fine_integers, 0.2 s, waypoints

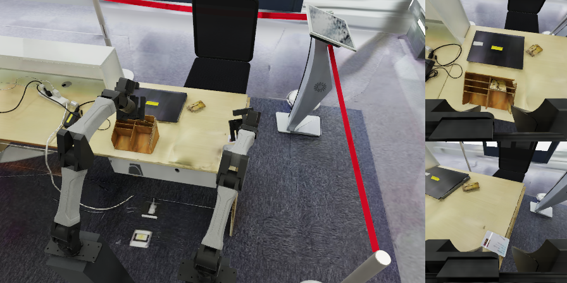R 658 -280 54, 72 35 -60, 43 -90 -2, 70. L 548 191 186, 61 10 -79, 17 -99 0, 72. Camera -300 -329 1087, 65 12 -75, 18 -98 0
65834,-28043,5433,-25767,-5665,-12771,6988,54828,19095,18627,-29106,-2512,-10033,7245

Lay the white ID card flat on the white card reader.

66849,-27241,4577,-25518,-5641,-13176,5001,54816,19096,18329,-29119,-2482,-9956,7366
